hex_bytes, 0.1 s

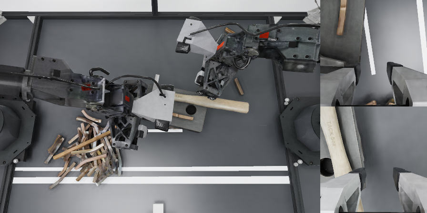R 104 560 252, -27 96 11, 36 0 93, 32. L -41 561 127, 34 94 -4, -13 0 -99, 31. Camera 704, -1 96 29, 100 1 0

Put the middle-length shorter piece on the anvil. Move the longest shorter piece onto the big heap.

7D38B18247F57E88297068997A48307EF7FC82F735
